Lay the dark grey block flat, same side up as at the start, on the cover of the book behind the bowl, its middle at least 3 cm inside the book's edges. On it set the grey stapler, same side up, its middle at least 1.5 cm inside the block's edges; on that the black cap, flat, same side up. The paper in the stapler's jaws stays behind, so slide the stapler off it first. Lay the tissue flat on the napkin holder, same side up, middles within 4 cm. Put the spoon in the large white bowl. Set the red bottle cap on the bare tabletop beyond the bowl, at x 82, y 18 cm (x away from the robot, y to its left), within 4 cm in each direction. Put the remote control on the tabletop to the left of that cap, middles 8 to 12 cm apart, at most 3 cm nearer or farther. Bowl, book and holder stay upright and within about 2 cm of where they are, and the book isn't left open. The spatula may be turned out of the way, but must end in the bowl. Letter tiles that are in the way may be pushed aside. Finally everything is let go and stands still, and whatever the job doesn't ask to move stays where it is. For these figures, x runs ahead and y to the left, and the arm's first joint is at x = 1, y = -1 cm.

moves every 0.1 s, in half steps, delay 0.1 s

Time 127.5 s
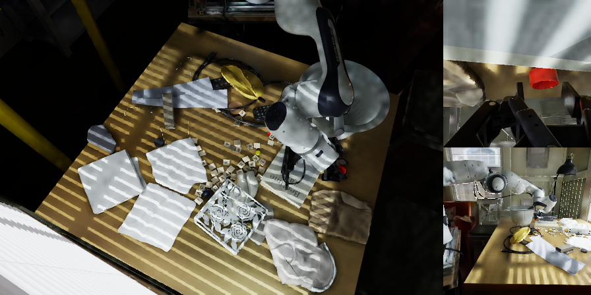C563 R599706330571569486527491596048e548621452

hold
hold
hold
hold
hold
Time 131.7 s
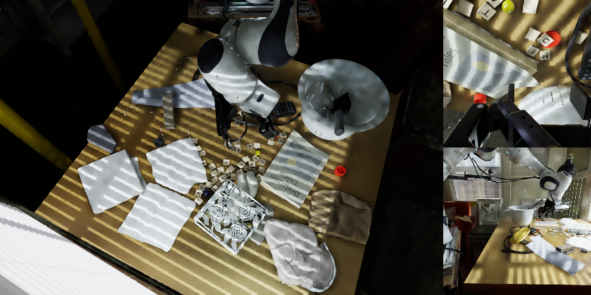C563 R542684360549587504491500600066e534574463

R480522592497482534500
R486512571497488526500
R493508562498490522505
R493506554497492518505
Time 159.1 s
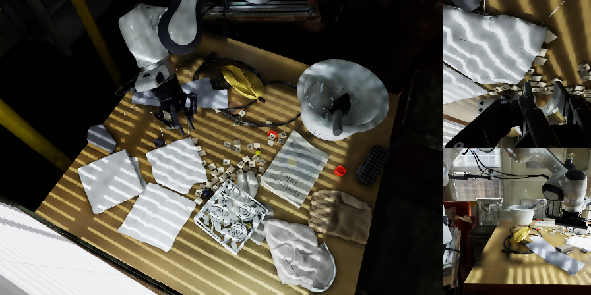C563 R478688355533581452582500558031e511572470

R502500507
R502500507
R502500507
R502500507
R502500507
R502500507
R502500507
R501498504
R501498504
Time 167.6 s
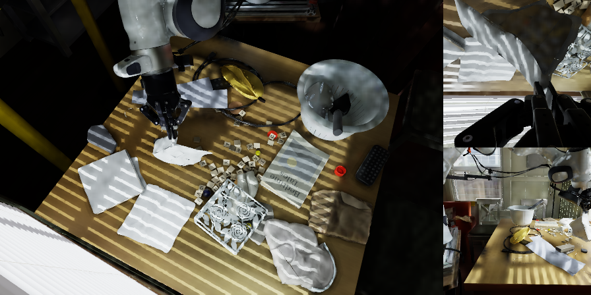C563 R472661334511581443596476486009e522572466

R490498418495554482491
R490498418495554482491
R492500419492554483491
R494500419492552483491
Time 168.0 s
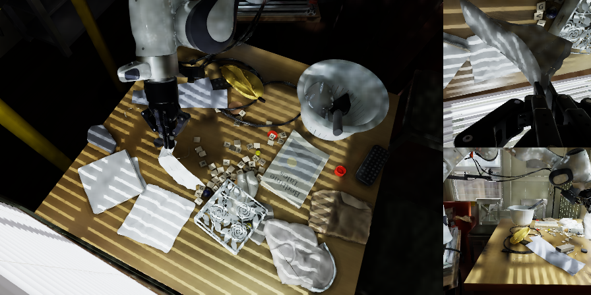C563 R470661326501580440587469461009e525578462

R500502417492552483491
R505504414492552483491
R523506403490552485491
R540508393490550485491
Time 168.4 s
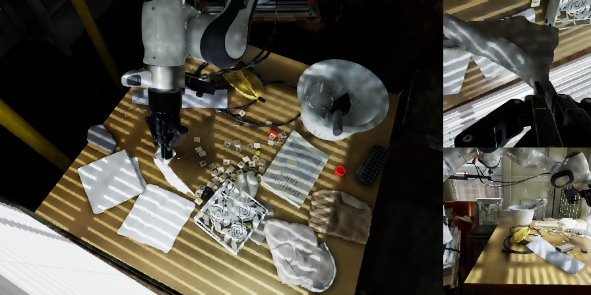C563 R470660319491579440570462440009e530585458

R540510409491536489491
R558514419491524493491
R570516426493514496491
R573514433493510496491
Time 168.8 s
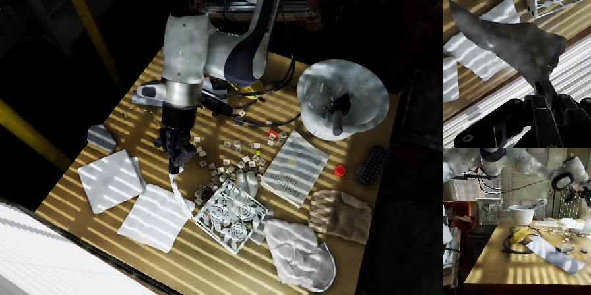C563 R476661309483578439559458431009e534595454

R587510443496502499491
R595512456499496502491
R583510469
R588510477503492505491
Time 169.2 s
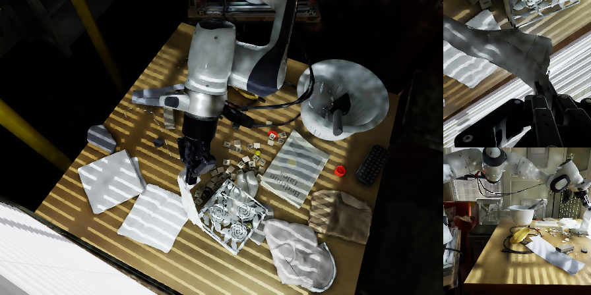C563 R488662304482577439560459431009e538599453

R590510484504488507491
R576512488505490505491
R583520494507486510491
R587522500511482513491
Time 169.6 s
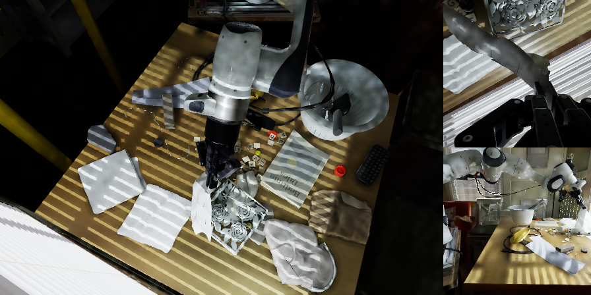C563 R500662302482577439566464434009e544599453

R574522502509482513491
R580528504510478515491
R584536505514472518491
R567532504513476514491
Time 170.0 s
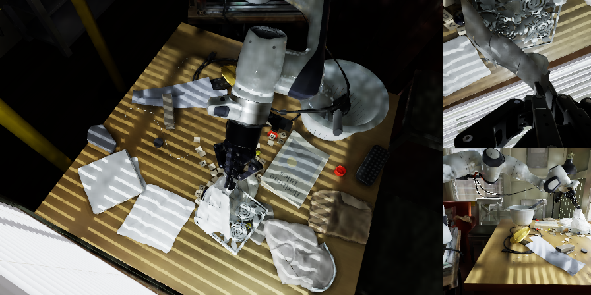C563 R511665302480578441575473440009e549599453

R571542505512472516491
R573552506514468516491
R559548504513474514491
R560558502511472511491
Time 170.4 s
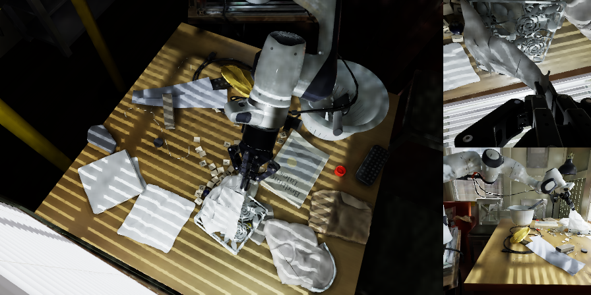C563 R519669304480580443584484448009e553600454

R560566502511470511491
R558578502511464513491
R556582501509462511491
R544566498504470507491
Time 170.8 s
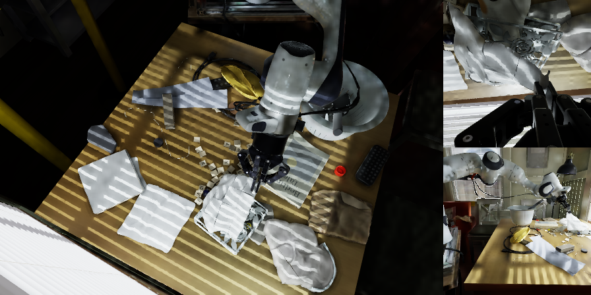C563 R526678305482581445592493460009e555602454

R533558495503470505491
R524552494503470503491
R521548493503470503491
R515534492500478500491
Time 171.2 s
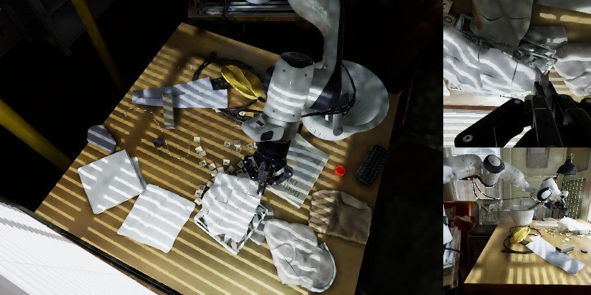C563 R529686306485582445596499473009e555605453

R515530490501480498491
R516528488501482498491
R516528488499482498491
R516526486499482498491
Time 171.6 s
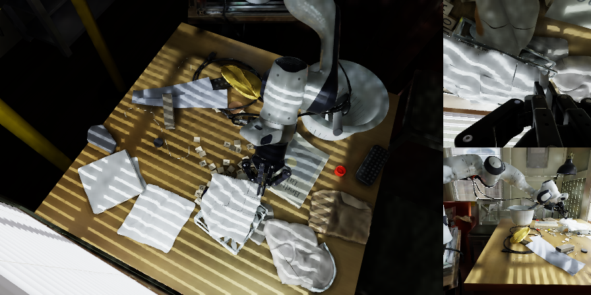C563 R530689306488582445598501480009e554606453

R516526486499482498491
R514526485499482498491
R513522483499484498491
R513516483497488495491
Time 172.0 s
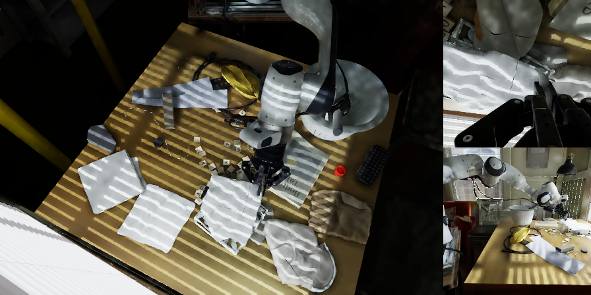C563 R530692307490583445599503487009e553607453

R511510482497492495491
R512508480495494495491
R514506481495494495491
R514506481498494493491
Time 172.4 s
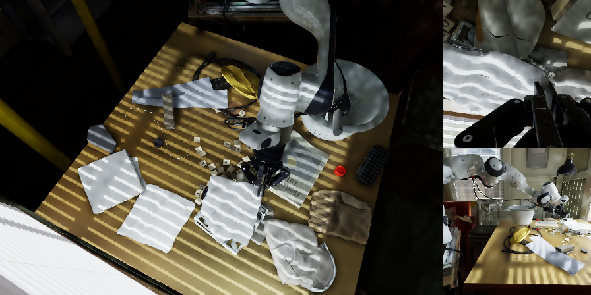C563 R530693307491583445599503489009e552608452

R511502482497496495491
R509494482497496497491
R511486482
R514484487
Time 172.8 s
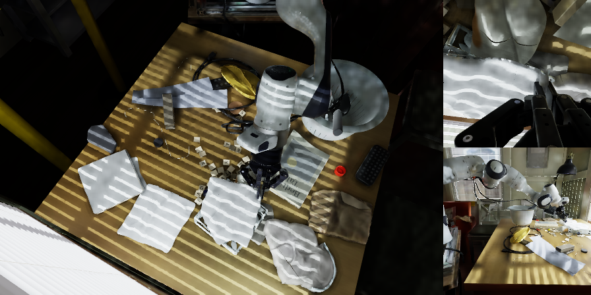C563 R530695305493582444599501490009e550610452

R512488495
R506496500
R501500504
R498502506
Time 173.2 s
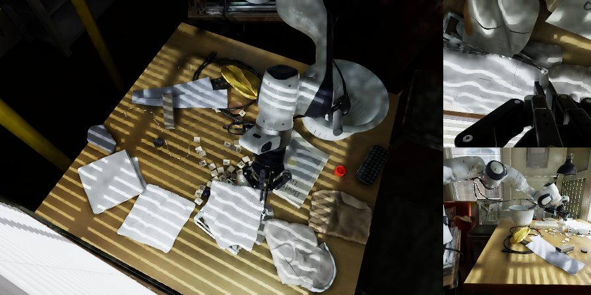C563 R532693304494582443600501491009e550611452

R498502506
R497502503
R497502503
R497502503
hold
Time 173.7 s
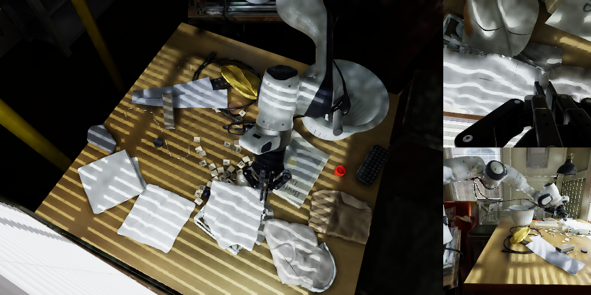C563 R532693304494582443600501491009e550611452

hold
hold
hold
R499500502500502500515
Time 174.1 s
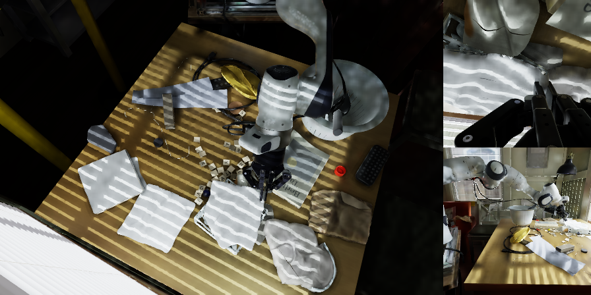C563 R532694304494582443600501491009e550611452

R499500502500502500515
R499498502500502500515
R499498502500502500507
hold
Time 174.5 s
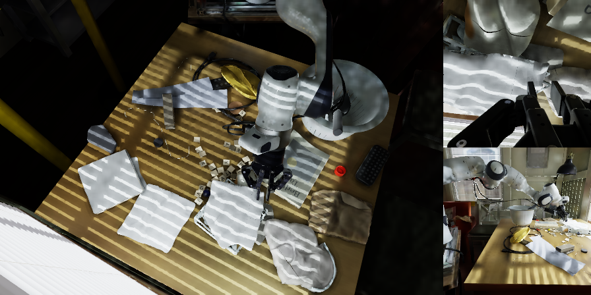C563 R532694305494582444600501491024e550611452

hold
hold
R504498501
R504498501
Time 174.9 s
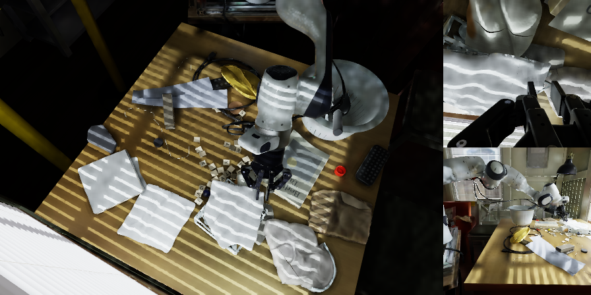C563 R531694305494582444600501491024e550611452

hold
hold
hold
hold
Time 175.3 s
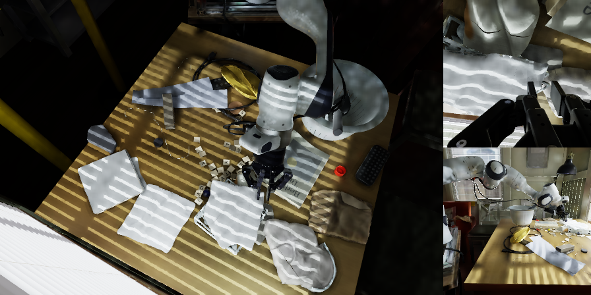C563 R532694305494582444600501491024e550611452

hold
hold
hold
R501470511
R504444522
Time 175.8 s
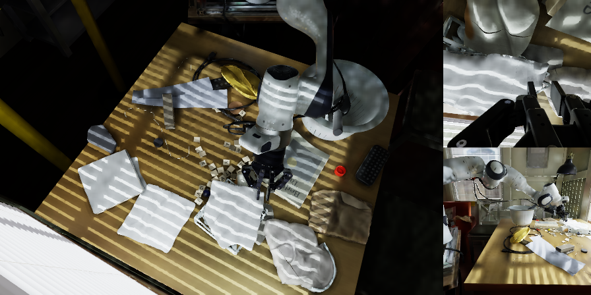C563 R532693305494582443599501490024e550608452

R480438536498498499505
R455440548498494499505
R444458551500492500500
R433474554500490500505
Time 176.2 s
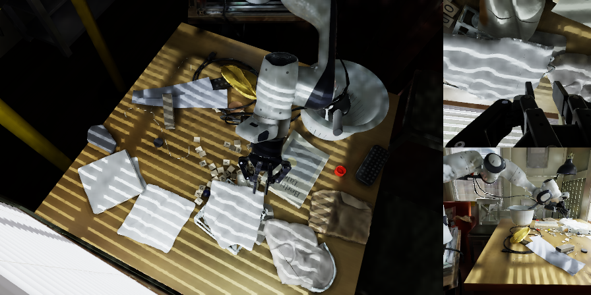C563 R526684308493581442599500488028e550599454

R430484551500488500505
R424488549498488499500
R440490537498488499500
R438486535498488499505
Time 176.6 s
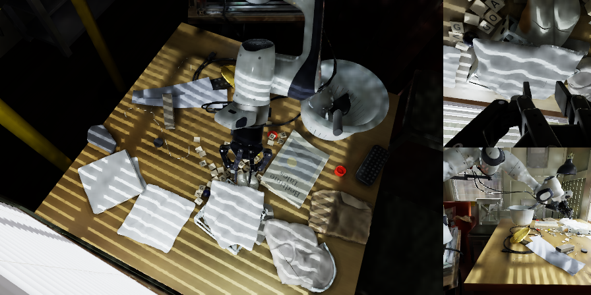C563 R514683315494581442600500490034e545590455

R436482534496488501505
R428480536494488500500
R438482528496490501500
R434480529496490501506
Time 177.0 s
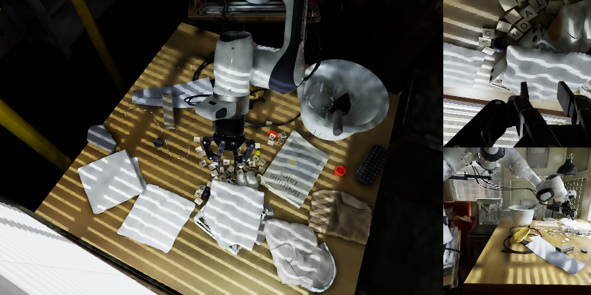C563 R504682320496581441600500493039e538585457

R430478528494490500506
R422478532494488500500
R432480527494490500500
R428480528493490502505
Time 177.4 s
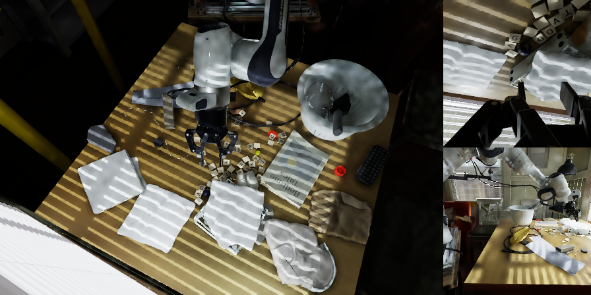C563 R493680325497580440600500495045e531581459

R426480527493490502505
R419480529493490502500
R431480524493492502500
R427482525493492502505
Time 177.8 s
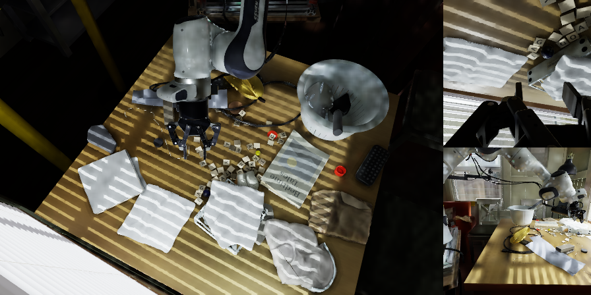C563 R482679330498579438600500497050e524579462

R424484527494490500505
R415488528494490500500
R429488524494490500500
R425490523494490500506e437500526
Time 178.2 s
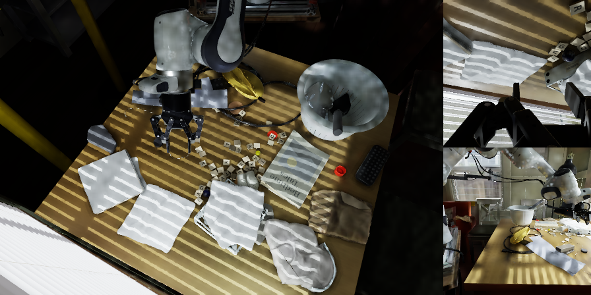C563 R471679334499578437600501499055e517578465

R423492524494490500506
R414496526494488500505
R425496523496490501500
R419500521496490501505
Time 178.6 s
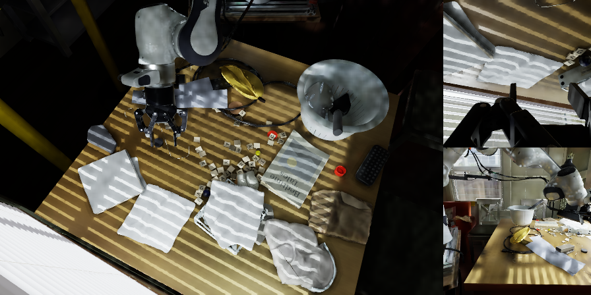C563 R460679339501577436600500501061e509577468

R416504518493490502505
R408508518493488502500
R418508510491490502500
R411512506491490502505
